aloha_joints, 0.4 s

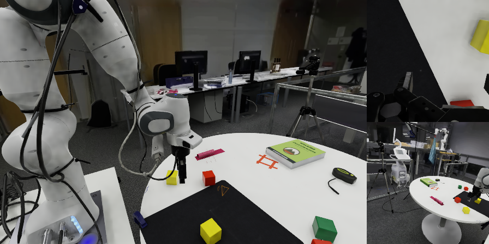R joints -12 0 7 -159 4 160 11, 392 -39 97, -1 2 -100, 38 92 1, 90. Camera 133 -577 584, 42 82 -38, 88 -47 -3
[-0.214, -0.006, 0.116, -2.770, 0.069, 2.798, 0.193, 1.00]

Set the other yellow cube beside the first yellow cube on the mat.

[-0.152, -0.026, 0.198, -2.804, 0.001, 2.818, 0.534, 1.00]
